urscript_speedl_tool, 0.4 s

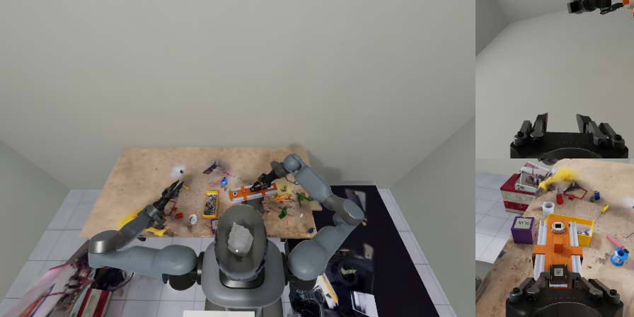R 67 1050 593, -70 70 -15, -21 0 98, 28. L -363 963 595, 67 -44 60, 28 90 34, 45. Camera 1254, -2 78 62, 100 3 0

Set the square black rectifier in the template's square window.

speedl(in_tool([-0.002, 0.001, 0.002, -0.02, 0.00, 0.01]), a=5) # right
rq_move(154) # right
speedl(in_tool([0.000, 0.000, 0.000, 0.00, 0.00, 0.00]), a=5) # left
rq_move(141) # left
